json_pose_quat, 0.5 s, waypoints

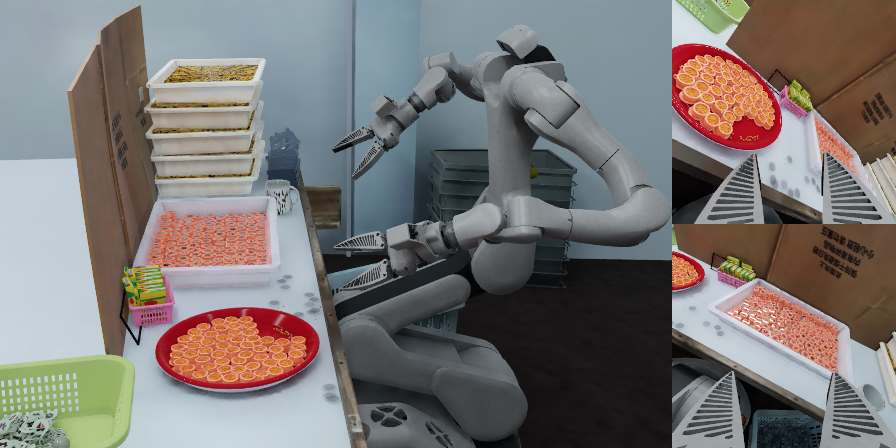R 373 -255 245, 77 4 -63, 33 -88 35, 119. L 438 293 163, 84 -37 -40, 6 -67 74, 82. Camera 616 1848 833, -10 -93 -34, -99 10 0
{"right": {"position": [0.373, -0.255, 0.245], "rotation": [0.090, 0.873, 0.231, 0.419], "gripper": 0.119}, "left": {"position": [0.438, 0.293, 0.163], "rotation": [0.345, 0.809, 0.219, 0.423], "gripper": 0.082}}

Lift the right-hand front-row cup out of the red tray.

{"left": {"position": [0.494, 0.325, 0.121], "rotation": [0.241, 0.887, -0.081, 0.387], "gripper": 0.056}}
